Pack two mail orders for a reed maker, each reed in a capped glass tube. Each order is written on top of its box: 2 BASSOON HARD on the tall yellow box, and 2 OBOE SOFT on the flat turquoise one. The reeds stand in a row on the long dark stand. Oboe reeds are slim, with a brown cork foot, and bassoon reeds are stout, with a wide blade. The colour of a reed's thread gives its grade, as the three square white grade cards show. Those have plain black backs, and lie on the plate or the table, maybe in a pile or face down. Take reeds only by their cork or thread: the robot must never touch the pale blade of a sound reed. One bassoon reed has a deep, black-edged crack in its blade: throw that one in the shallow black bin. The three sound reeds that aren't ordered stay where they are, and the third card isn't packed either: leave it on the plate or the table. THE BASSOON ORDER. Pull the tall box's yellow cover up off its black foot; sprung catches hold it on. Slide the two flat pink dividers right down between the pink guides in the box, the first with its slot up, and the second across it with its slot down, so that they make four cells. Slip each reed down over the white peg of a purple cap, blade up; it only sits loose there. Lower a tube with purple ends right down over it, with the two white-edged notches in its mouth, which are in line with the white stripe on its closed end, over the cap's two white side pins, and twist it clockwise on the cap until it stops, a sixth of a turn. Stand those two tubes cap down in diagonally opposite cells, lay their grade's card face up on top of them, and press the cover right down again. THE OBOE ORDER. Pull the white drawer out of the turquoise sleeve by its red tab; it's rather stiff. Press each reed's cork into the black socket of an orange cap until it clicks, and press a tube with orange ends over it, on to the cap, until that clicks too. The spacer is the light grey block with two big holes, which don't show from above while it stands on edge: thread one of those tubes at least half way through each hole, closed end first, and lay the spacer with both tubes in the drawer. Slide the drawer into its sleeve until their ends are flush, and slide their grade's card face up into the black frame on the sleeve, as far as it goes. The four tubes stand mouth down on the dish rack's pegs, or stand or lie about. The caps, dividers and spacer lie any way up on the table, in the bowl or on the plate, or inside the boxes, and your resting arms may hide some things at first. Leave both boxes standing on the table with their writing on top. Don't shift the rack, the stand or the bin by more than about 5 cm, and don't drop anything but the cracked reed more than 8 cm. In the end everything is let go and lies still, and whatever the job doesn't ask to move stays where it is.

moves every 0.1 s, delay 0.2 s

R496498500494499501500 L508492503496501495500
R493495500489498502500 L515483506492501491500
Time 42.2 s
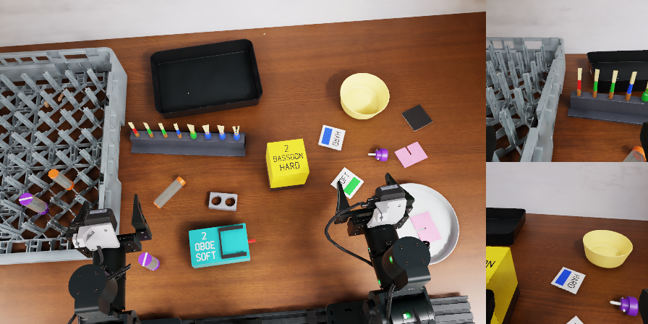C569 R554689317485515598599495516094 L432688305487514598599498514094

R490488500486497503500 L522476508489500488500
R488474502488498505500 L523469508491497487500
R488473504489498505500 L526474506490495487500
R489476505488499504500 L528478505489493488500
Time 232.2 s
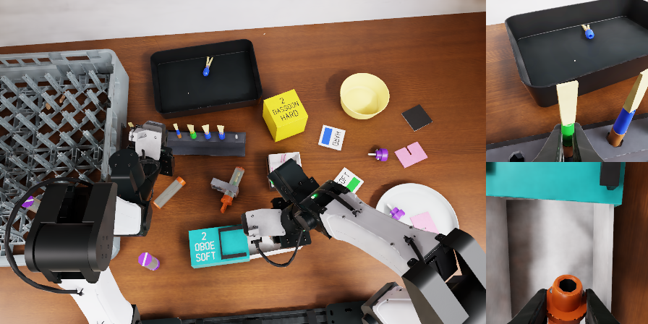C569 R511723297465594496479497598025 L448715355520534592598500479007

R500511491499493498500
R501509491499495498500
R501508492498496498500
R502508493498497498500
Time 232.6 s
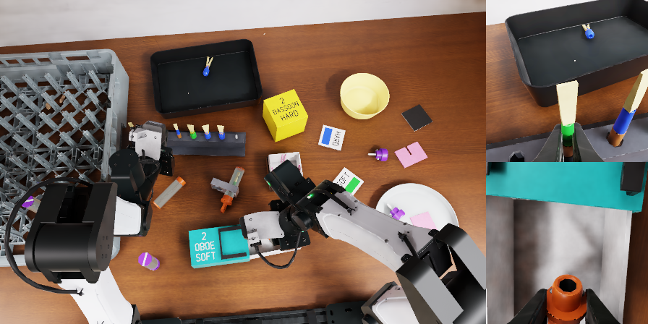C569 R511724295466594494475497597025 L448715355520534592598500479007

R502508493498497498500
R502507494499497498500
R502507494499497498500
R502506495
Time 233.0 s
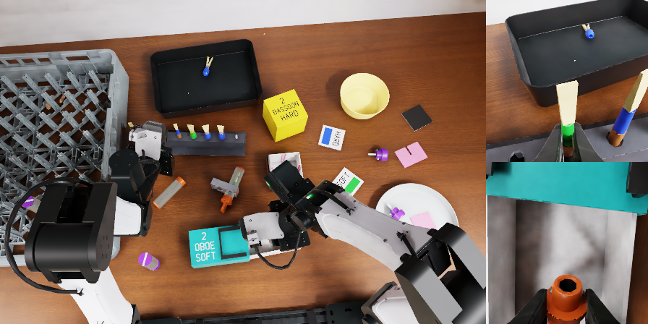C569 R511724295467594493474498597025 L448715355520534592598500479007

R502505496
R502504497
R502503497
R502503498
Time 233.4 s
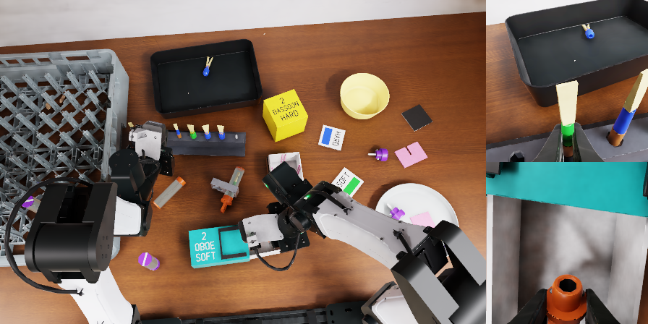C569 R511725294468594492472499596025 L448715355520534592598500479007

R502503498
R501502500
R501501500
hold
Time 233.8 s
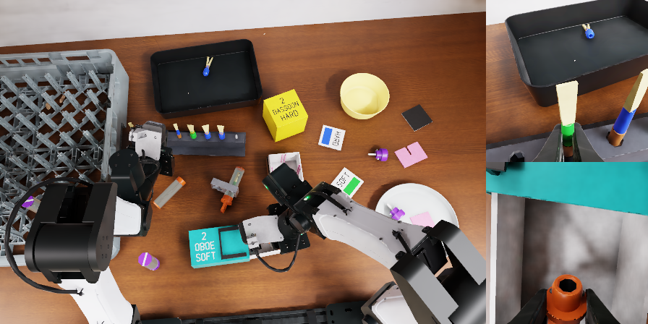C569 R511726294468594491472499596025 L448715355520534592598500479007

hold
R501500500500501500514
R501500500500501500507
hold
hold
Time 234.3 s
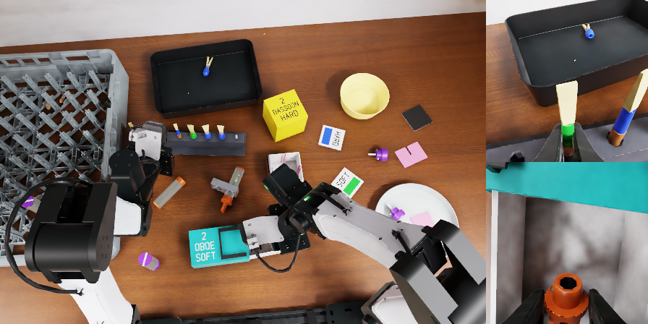C569 R511726293468594491472499596035 L448715355520534592598500479007

hold
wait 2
R504500501500503500500
R507501502500505499500
R509500502500506499500
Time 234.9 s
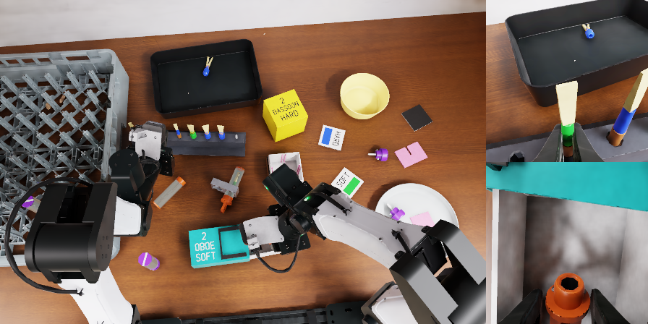C569 R511726293468594491472500596032 L448715355520534592598500479007

R509499504501507499500
R510498505501508500500
R508498505501507500500
R505498505501507500500
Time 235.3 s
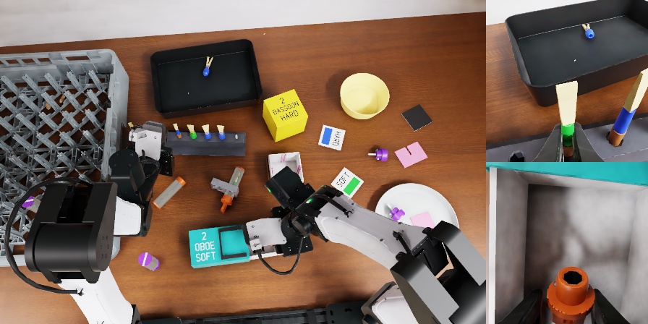C569 R514727293470595492476501597032 L448715355520534592598500479007

R502499506500506501500
R502499505500505501500
R502499505500504501500
R502499503500503500500
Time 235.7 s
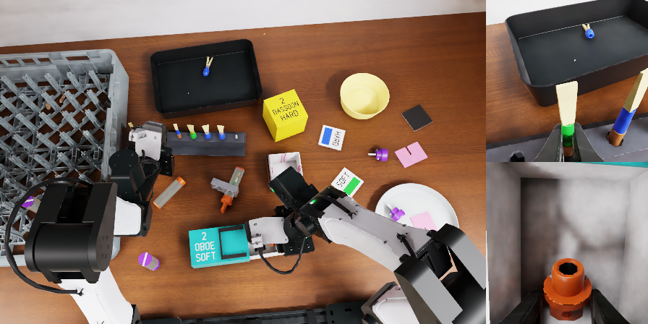C569 R514727293469595493480500598032 L448715355520534592598500479007

R502499503
R502499503
R502499503
R502499503
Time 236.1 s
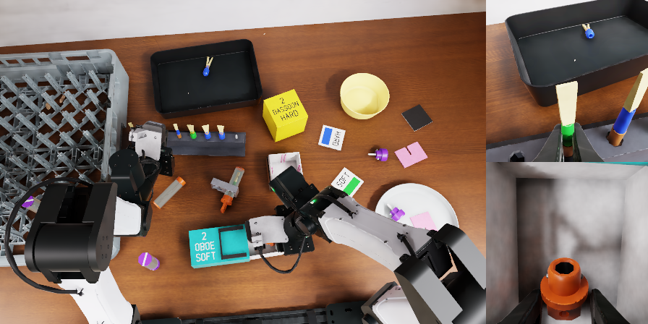C569 R514727293469595493481501598032 L448715355520534592598500479007

R501499502
hold
hold
hold
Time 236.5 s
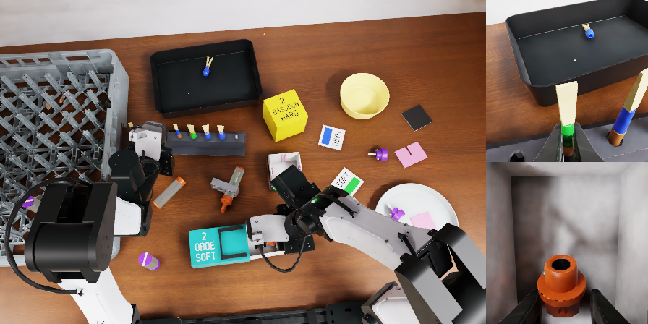C569 R515727294469595494482501598032 L448715355520534592598500479007

R500499501500500500495
R500499501500500500495
R500499501500500501492
R500499500500500501492
R499499500500500501492
R499499499500499500492
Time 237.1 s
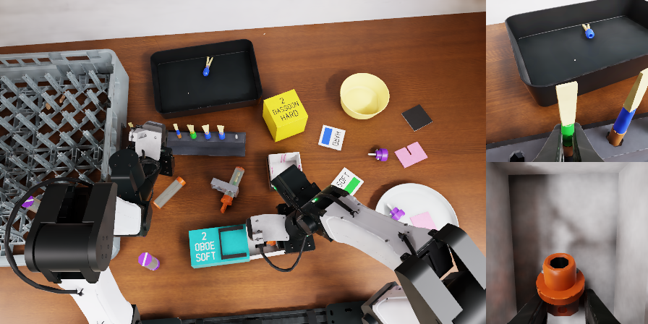C569 R515727294469595494483501599022 L448715355520534592598500479007

R499500499500499500492
R499500499500499500495
R499500499500499500495
R499500499500499500506
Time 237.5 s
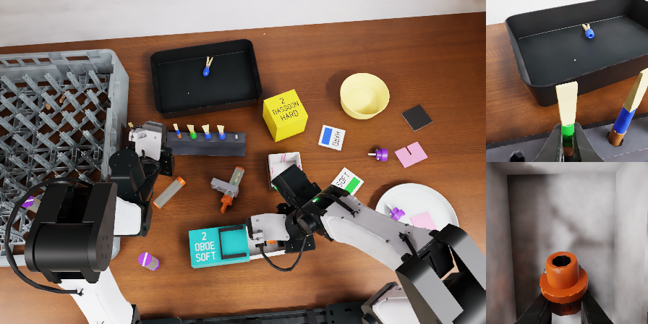C569 R515727294469595494483500599020 L448715355520534592598500479007

hold
hold
hold
R500491503501499501500 L500494501
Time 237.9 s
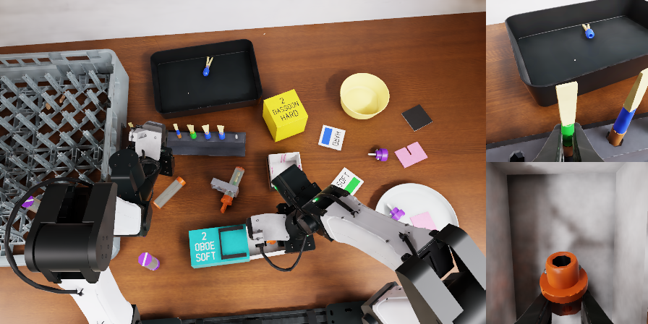C569 R515727294469595494483500599020 L448715355520534592598500479007

R500481507502498501500 L500488501
R500476507502498502500 L500485502
R497473511503499504500 L501482504503500500500
R498473510503499504500 L501483505503500500500
R499473508502499504500 L500484505
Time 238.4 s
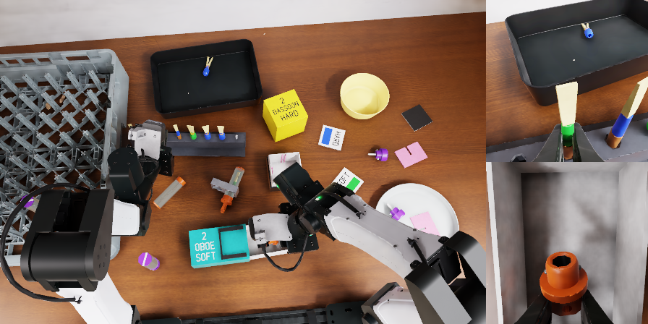C569 R516723294470595494482501598020 L448713354520535591598499479007

R501470509503499504500 L499480506
R502467509503499504500 L499475508503500500500
R500468510503499504500 L496464508505499499500
R498471511502500505500 L492453510508498498500
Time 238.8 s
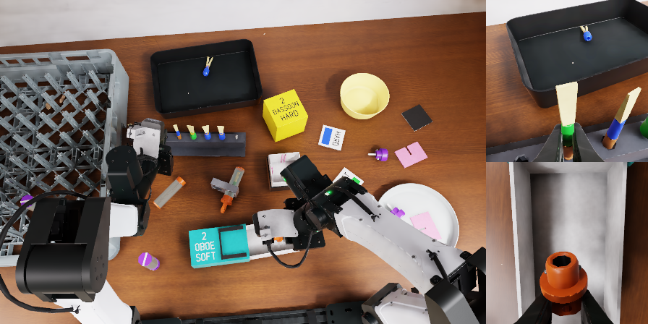C569 R519715294470595494483501598020 L449711353520538590598499479007

R491476517501502508500 L493444506510498495500
R485479522500503511500 L494441502510497492500
R483482522500503511500 L496448500508497492500
R481486521498503511500 L503452497507498490500
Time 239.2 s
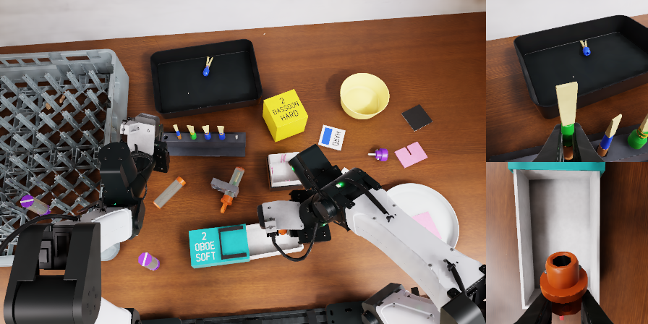C569 R519708298465593496486499599020 L448698352520533592598498479007

R479488523498503512500 L508455495506498489500
R476487527498504514500 L512452493507499488500
R482489520498503511500 L510464496506499491500
R481489522497503512500 L514469494504499490500
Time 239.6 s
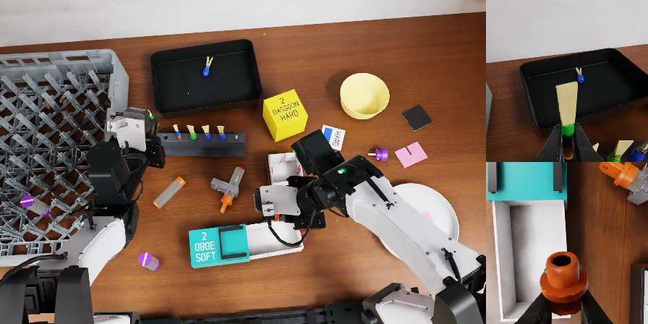C569 R514706304455589496488498599020 L450685349522525594597490480007

R479488526498503513500 L519473491502499489500
R476487532498504515500 L524467488504499487500
R477487532497504516500 L527470487504498487500
R478487532496504516500 L529480486501498486500
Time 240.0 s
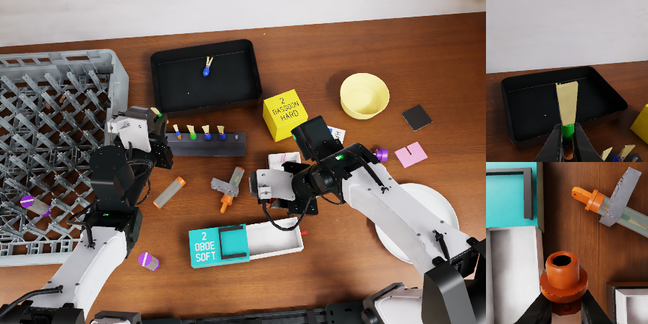C569 R509704311446584497491497600020 L458675345528518594595482475007

R479488531496503516500 L528488487498497487500
R479487534497503517500 L528495489497497487500
R479486538497503519500 L530499490498497488500
R483488531497502516500 L522502494498497490500
